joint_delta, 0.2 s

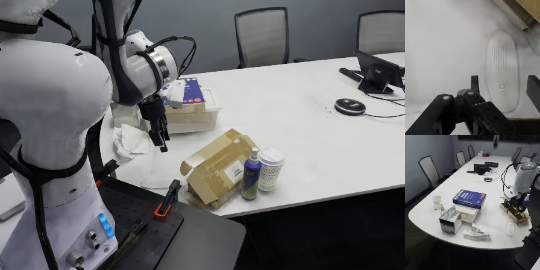R joints 7 19 -9 -152 -68 171 -47, 381 20 149, 10 -19 -98, -92 -38 -2, 55. Camera -231 -366 674, 76 32 -57, 39 -92 0

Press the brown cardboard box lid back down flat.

R445436518473662442404501
